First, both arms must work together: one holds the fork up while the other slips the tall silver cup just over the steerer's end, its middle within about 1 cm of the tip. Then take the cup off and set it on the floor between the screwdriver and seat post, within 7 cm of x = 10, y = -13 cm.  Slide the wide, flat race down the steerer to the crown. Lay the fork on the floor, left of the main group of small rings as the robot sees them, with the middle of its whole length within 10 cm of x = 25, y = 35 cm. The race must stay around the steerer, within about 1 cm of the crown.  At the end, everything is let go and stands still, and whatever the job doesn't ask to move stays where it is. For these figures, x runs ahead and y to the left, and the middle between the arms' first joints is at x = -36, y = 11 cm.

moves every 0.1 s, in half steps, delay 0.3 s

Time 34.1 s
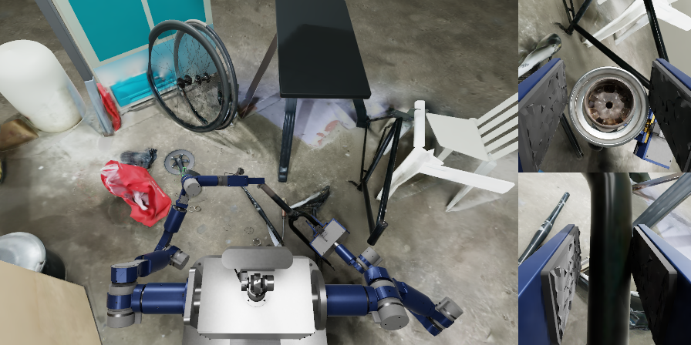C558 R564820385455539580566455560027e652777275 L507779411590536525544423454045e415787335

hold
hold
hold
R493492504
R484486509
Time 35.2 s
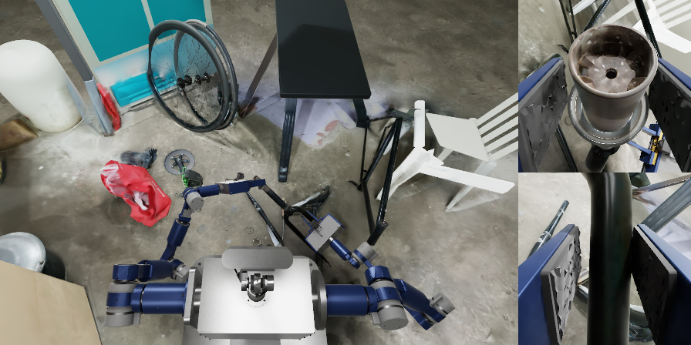C558 R557814390455540580566454560027e647782282 L507780411588530536545423455045e418794326

R440442536
R441444533
R449452528
R457460526
R466470521
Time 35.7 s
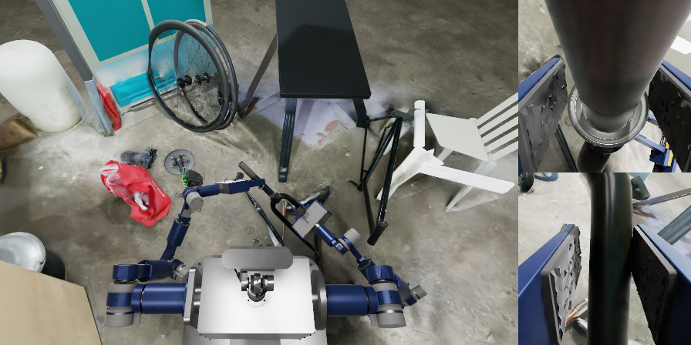C558 R541800399455540580566455560027e632792296 L507780411588530536545423455045e418794326

R474476515
R483484510
R488486507
R491492505
R493494504
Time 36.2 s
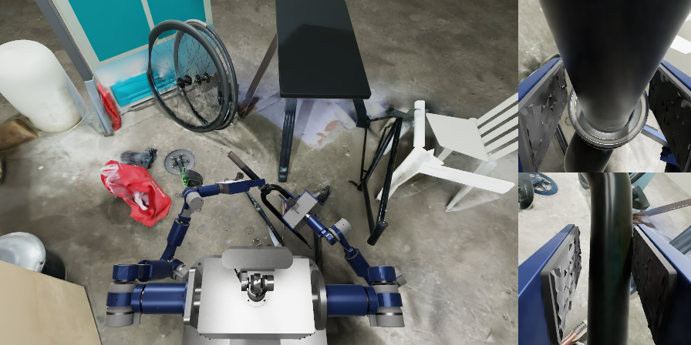C558 R532792404454540580566455560026e620796307 L507780411588530536545423455045e418794326

R497496502
hold
hold
hold
L500500500500500500520
